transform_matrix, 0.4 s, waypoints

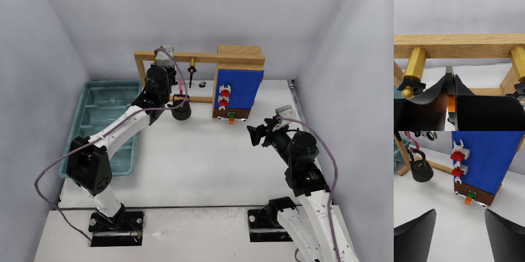R 261 -219 299, 91 40 -10, 40 -91 2, 68. L 497 100 340, 100 -5 -3, -6 -100 -2, 10. Camera -167 10 942, 53 -2 -85, -2 -100 1
right matrix: 0.080 0.404 0.911 0.261 0.055 -0.915 0.401 -0.219 0.995 0.018 -0.096 0.299; gripper: 0.068
left matrix: 0.034 -0.055 0.998 0.497 -0.021 -0.998 -0.055 0.100 0.999 -0.019 -0.035 0.340; gripper: 0.010

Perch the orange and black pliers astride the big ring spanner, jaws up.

right matrix: 0.089 0.393 0.915 0.268 0.030 -0.919 0.392 -0.219 0.996 -0.007 -0.094 0.295
left matrix: 0.014 -0.062 0.998 0.490 -0.006 -0.998 -0.061 0.103 1.000 -0.005 -0.014 0.338; gripper: 0.000
